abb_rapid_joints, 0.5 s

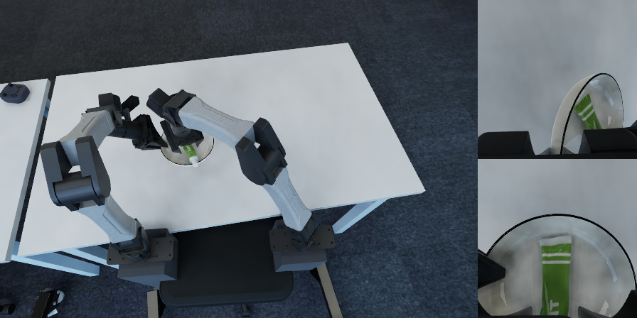R joints 49 125 114 -62 9 26, 303 93 136, 31 11 -94, 37 -93 1, 55. L joints 8 99 66 -42 40 -5, 322 181 126, 29 -61 -74, 2 -77 64, 12. Camera -176 -42 916, 48 -3 -88, -7 -100 0
T_ROB_R: MoveAbsJ [49.3,125.1,114.4,-62.4,9.2,26.2], vmax, fine, tool0;
T_ROB_R: g_MoveTo 54.9;
T_ROB_L: MoveAbsJ [8.2,98.7,66.1,-42.3,40.3,-4.7], vmax, fine, tool0;
T_ROB_L: g_MoveTo 12.4;

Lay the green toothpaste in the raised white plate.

T_ROB_R: MoveAbsJ [48.9,125.0,114.8,-62.8,9.1,25.8], vmax, fine, tool0;
T_ROB_R: g_MoveTo 52.4;
T_ROB_L: MoveAbsJ [8.2,98.7,66.1,-42.3,40.2,-4.7], vmax, fine, tool0;
T_ROB_L: g_MoveTo 0.0;
